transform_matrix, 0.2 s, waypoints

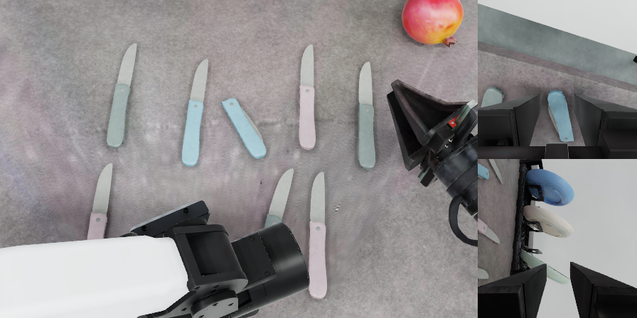R 337 -199 139, 83 56 -1, 1 1 100, 24. L 143 12 25, 15 5 -99, -29 96 1, 35. Camera 2 -15 723, 41 -2 -91, -1 -100 2
right matrix: -0.559 0.013 0.829 0.337 0.829 0.006 0.559 -0.199 0.002 1.000 -0.014 0.139; gripper: 0.024
left matrix: -0.943 -0.294 0.153 0.143 -0.289 0.956 0.054 0.012 -0.162 0.006 -0.987 0.025; gripper: 0.035

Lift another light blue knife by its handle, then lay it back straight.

right matrix: -0.559 0.011 0.829 0.337 0.829 0.005 0.559 -0.199 0.002 1.000 -0.012 0.139; gripper: 0.026
left matrix: -0.942 -0.296 0.159 0.144 -0.291 0.955 0.054 0.012 -0.168 0.005 -0.986 0.020
